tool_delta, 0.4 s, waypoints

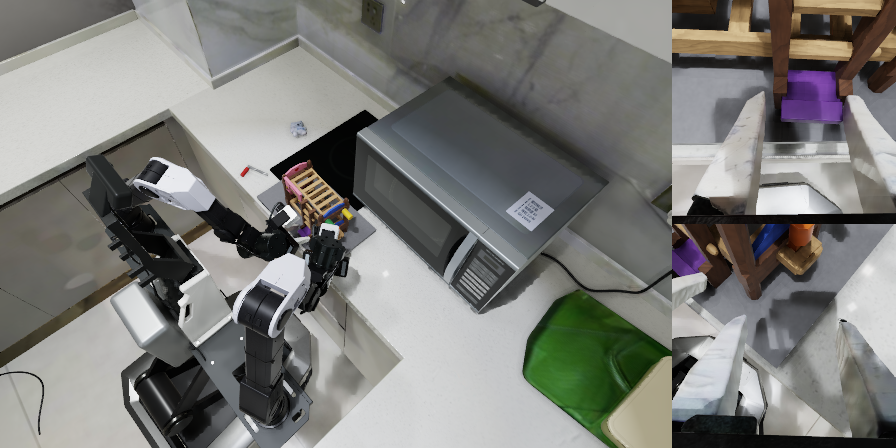R -15 910 475, 17 64 75, 98 0 -22, 57. L -101 951 555, 66 55 52, 62 0 -79, 46. Camera 989, 0 85 53, 100 0 0

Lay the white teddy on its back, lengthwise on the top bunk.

R499500500500500500501 L502455467500500500501
